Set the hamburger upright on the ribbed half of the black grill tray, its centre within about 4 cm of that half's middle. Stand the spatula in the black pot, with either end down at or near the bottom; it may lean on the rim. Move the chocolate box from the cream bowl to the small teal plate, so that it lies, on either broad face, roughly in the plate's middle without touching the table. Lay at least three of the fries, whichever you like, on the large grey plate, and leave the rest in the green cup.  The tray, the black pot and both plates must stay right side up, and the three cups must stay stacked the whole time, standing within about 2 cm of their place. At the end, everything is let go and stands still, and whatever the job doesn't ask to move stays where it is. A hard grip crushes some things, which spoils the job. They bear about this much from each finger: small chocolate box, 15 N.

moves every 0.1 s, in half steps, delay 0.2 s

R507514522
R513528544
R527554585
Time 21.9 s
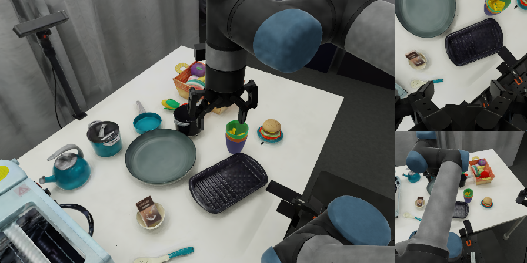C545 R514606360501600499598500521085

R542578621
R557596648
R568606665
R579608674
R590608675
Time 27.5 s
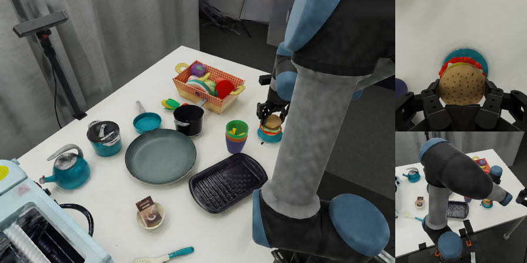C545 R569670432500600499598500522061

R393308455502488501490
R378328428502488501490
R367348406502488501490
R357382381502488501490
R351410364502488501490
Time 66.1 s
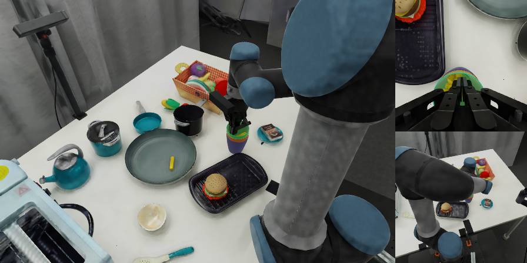C545 R531664413496600496445501584002

R515454510484504520515
R510470508491502512509
R506482507498502506500
R504488506
R504490506
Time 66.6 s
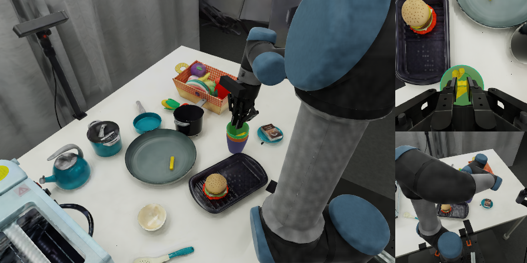C545 R533656414484597484447505584017

R502492505
R502494505
R501498503
hold
hold
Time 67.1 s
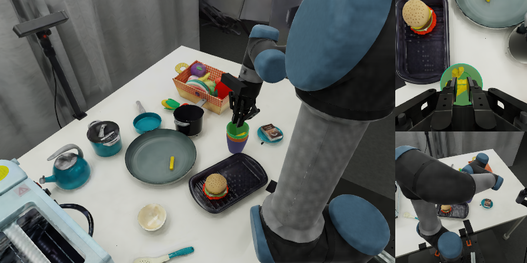C545 R534655414483597484447504585017

hold
R497510497506510489484
R496516494515520478484
R495524490522530470484
R492528486527536463490
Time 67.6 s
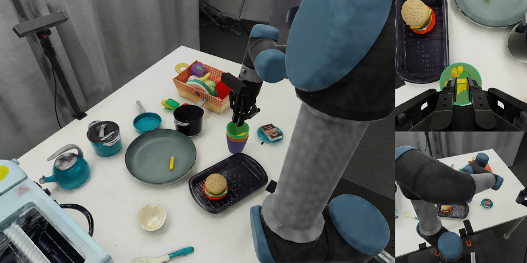C545 R534655415484598486448504586017

R490534486522528470491
R489538483517520479500
R489540483509512486500
R489542483505506493500
R492540486
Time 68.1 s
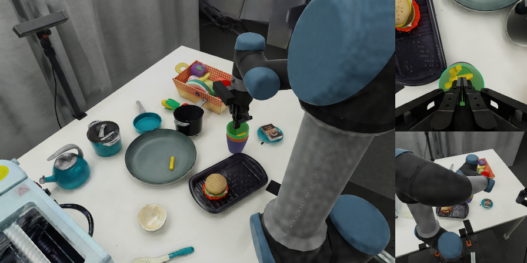C545 R533659414498600498462501592002

R494538487
R495530490
R497522490
R498516493
R498512493
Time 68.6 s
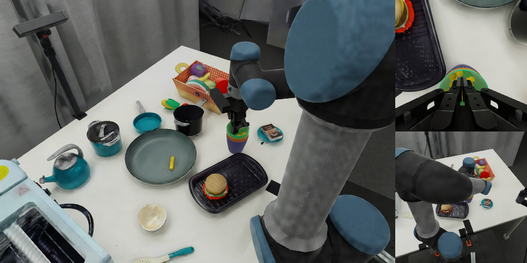C545 R532664413500600501464499593002

R498510493
R498508493
R498506493
R498504495
hold
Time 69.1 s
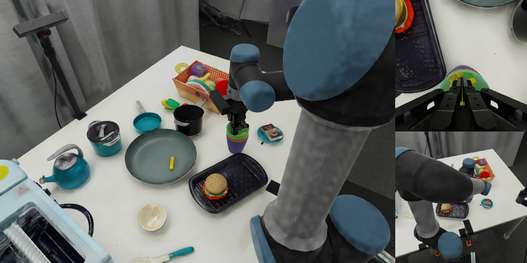C545 R532665412500600500464500593002

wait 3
R502498501
hold
hold
R500500504500510500499
R500500506500518500499
R498500510500526500499
R496502509500528500499
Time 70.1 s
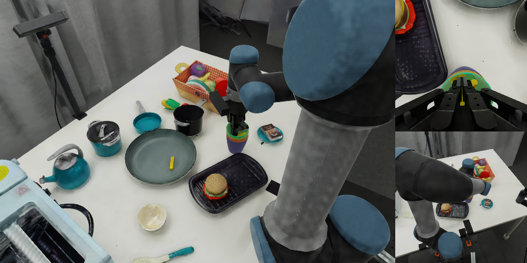C545 R532665412500600500464500593002

R496502509500528500499
R496502509502526501499
R496502511502526501499
R496502511502526501499
R496502511500526500499
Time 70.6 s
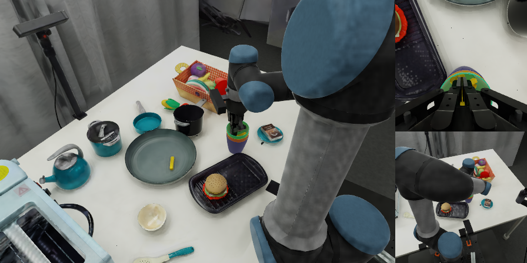C545 R531666412500600499478501597002

R496502511500524500499
R496502511500524500499
R498502510500524500499
R498502510500524500499
R498502510500526500499
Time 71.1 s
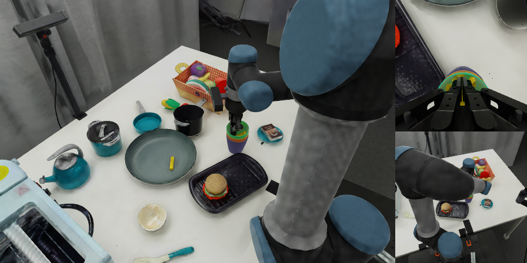C545 R531666414500600500491500600002

R498502510500520500499
R497500507500514500499
R498500506502508501499
R499500504
R499500504
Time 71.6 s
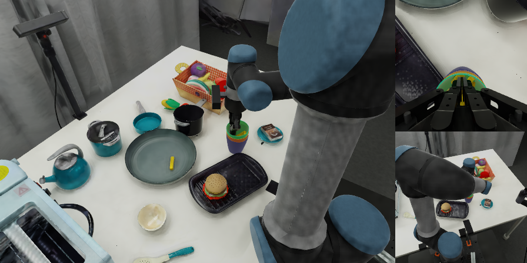C545 R531667415500600499502501600002

R500500500
hold
hold
hold
hold
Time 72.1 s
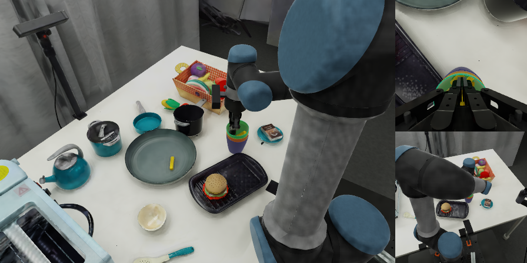C545 R531667415500600500503500600002

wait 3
R504474501498502510499
R506448500496506522499
R515430501495508530515
R520418503497510537515
R518434505498508529515
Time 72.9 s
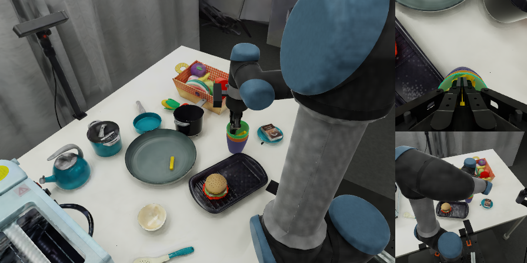C545 R531664414496600499504501600002

R513452505498504521515
R509470505499502513509
R504484506500500506500
R502490505
R502494507
